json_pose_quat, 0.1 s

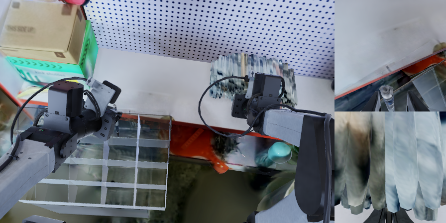R 388 -272 14, 62 -9 -78, -15 -99 -1, 8. L 312 114 88, 60 -43 -67, -53 -85 7, 27. Camera -2 1 701, 46 -4 -89, -1 -100 4
{"right": {"position": [0.388, -0.272, 0.014], "rotation": [0.022, 0.940, -0.072, 0.334], "gripper": 0.008}, "left": {"position": [0.312, 0.114, 0.088], "rotation": [0.144, 0.883, -0.238, 0.379], "gripper": 0.027}}

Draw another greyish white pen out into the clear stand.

{"right": {"gripper": 0.000}, "left": {"position": [0.313, 0.113, 0.085], "rotation": [0.146, 0.883, -0.242, 0.376], "gripper": 0.028}}
